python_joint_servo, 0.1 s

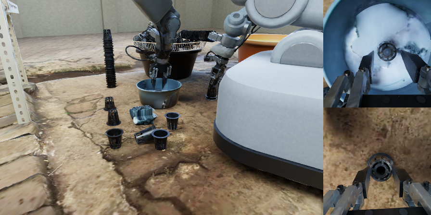R joints -77 40 -19 110 77 -21 49, 203 -225 58, 26 -1 -97, 0 -100 0, 35. L joints 5 -73 81 -83 -113 23 -48, 385 -37 76, 22 -12 -97, -50 -87 0, 44. Camera -176 809 402, 50 -78 -39, -84 -54 0
right.servo_j([-1.338, 0.693, -0.337, 1.916, 1.342, -0.367, 0.861])
right.gripper.move(0.035)
left.servo_j([0.095, -1.276, 1.406, -1.452, -1.965, 0.406, -0.838])
left.gripper.move(0.044)

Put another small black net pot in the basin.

right.servo_j([-1.356, 0.647, -0.310, 2.015, 1.389, -0.381, 0.921])
right.gripper.move(0.026)
left.servo_j([0.051, -1.173, 1.372, -1.578, -2.030, 0.400, -0.904])
